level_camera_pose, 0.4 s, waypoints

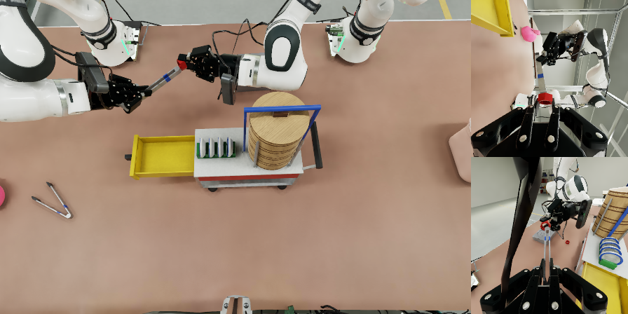R -277 641 449, 70 54 46, 54 1 -84, 16. L -167 618 536, -98 0 18, 0 -100 0, 32. Camera 933, -2 94 35, 100 2 0
R431660362570554546554501416016 L458654384402500518500400500032

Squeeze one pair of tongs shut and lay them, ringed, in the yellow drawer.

R432660364570554547555500417000 L458654384402500519500400499000
